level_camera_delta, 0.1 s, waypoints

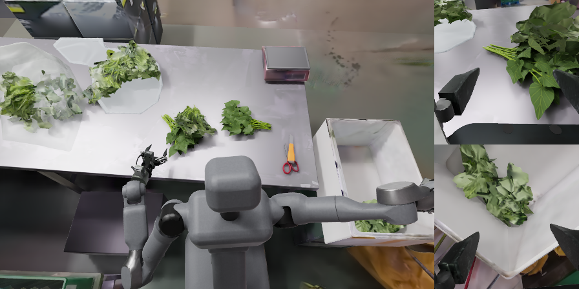R 896 1041 258, 2 100 -3, 62 1 78, 87. L -321 1121 583, 20 30 93, 97 5 -23, 88. Camera 1251, 0 88 47, 100 1 0

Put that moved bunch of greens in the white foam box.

R501500500500500500501 L505499499500499496501
